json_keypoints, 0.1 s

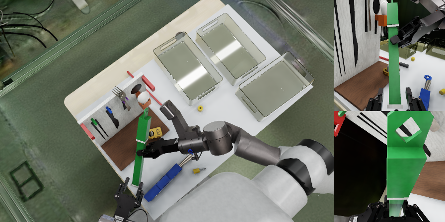R 309 -31 176, 52 71 -47, 26 -66 -71, 23. L 254 56 109, 51 -86 -7, -85 -51 13, 42. Camera 109 34 1206, 23 -20 -95, -64 -77 0
{"right": {"points": [246.8, -117.1, 233.2, 303.4, -17.3, 191.7, 314.4, -45.5, 161.2]}, "left": {"points": [192.6, 158.7, 117.6, 227.3, 39.8, 113.5, 280.2, 71.9, 105.4]}}

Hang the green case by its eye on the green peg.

{"right": {"points": [247.0, -117.1, 233.3, 306.3, -24.8, 183.6, 311.4, -37.9, 169.3]}, "left": {"points": [177.2, 182.3, 120.6, 210.8, 62.9, 115.2, 264.8, 95.5, 106.9]}}
